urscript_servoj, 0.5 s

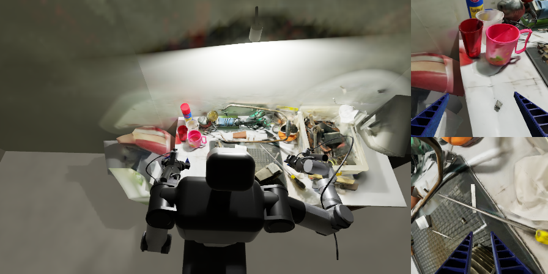R joints 11 -67 -4 -98 -83 50 -59, 338 -440 101, 49 18 -85, -50 -74 -44, 29. L joints 26 12 -5 -134 12 45 95, 345 230 124, 82 -10 -56, -14 -99 -3, 103. Camera -164 38 1369, 47 2 -88, 3 -100 -1
servoj([0.1894, -1.1671, -0.0746, -1.7057, -1.4472, 0.8744, -1.0254]) # right
rq_move(184) # right
servoj([0.4469, 0.2063, -0.0833, -2.3454, 0.2163, 0.7873, 1.6522]) # left
rq_move(0) # left

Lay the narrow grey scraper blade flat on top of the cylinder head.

servoj([-0.3003, -1.1241, 0.2798, -1.5427, -1.1453, 1.1005, -0.7786]) # right
rq_move(186) # right
